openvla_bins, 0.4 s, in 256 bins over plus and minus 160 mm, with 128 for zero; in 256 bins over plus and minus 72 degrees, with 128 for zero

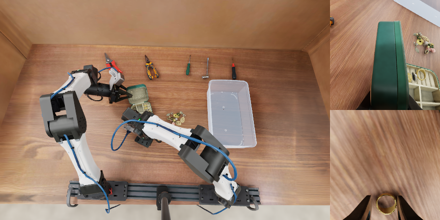R -79 130 856, -5 35 94, 45 -83 33, 26. L -168 -75 864, 88 10 46, 26 70 -66, 23. Camera 857, 0 -37 -93

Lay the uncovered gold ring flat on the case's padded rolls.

129 128 129 128 128 128 44 128 128 128 128 128 128 55
